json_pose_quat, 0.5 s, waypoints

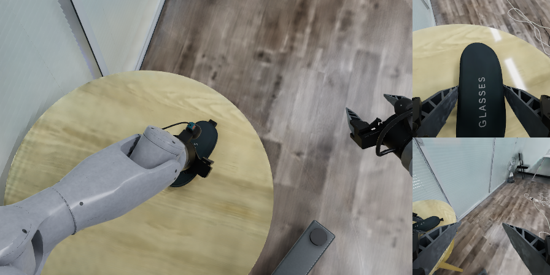R 463 -283 244, 80 24 -55, 28 -96 -2, 78. L 461 56 26, 32 -26 -91, -62 -78 0, 72. Camera 98 50 1134, 34 -3 -94, -8 -100 0
{"right": {"position": [0.463, -0.283, 0.244], "rotation": [0.075, -0.871, -0.118, -0.470], "gripper": 0.078}, "left": {"position": [0.461, 0.056, 0.026], "rotation": [0.070, 0.923, -0.323, 0.198], "gripper": 0.072}}

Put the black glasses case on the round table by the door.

{"left": {"position": [0.461, 0.057, 0.046], "gripper": 0.031}}
